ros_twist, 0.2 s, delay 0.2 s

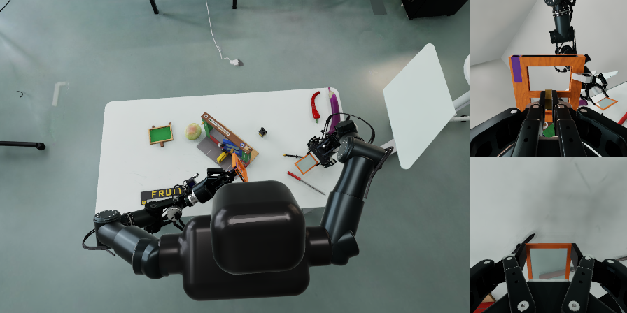R 357 -347 59, -5 21 -98, -85 -53 -8, 62. L 267 7 252, 41 -88 24, -64 -47 -62, 11. Camera 9 17 1214, 31 -1 -95, -7 -100 -1

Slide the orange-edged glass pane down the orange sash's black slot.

right_twist: {linear: {x: 0.007, y: 0.054, z: 0.064}, angular: {x: 0.55, y: -0.21, z: -0.39}}
right_gripper: {position: 0.021}
left_twist: {linear: {x: 0.000, y: 0.000, z: 0.000}, angular: {x: 0.00, y: 0.00, z: 0.00}}
left_gripper: {position: 0.000}
